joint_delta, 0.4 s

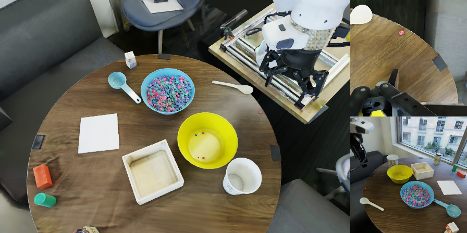R joints 10 -23 9 -133 14 115 6, 411 192 171, 2 18 -98, -9 98 18, 88. Camera 857 247 677, -32 -34 -89, -74 67 1

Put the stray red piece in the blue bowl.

R504500530411444567477448
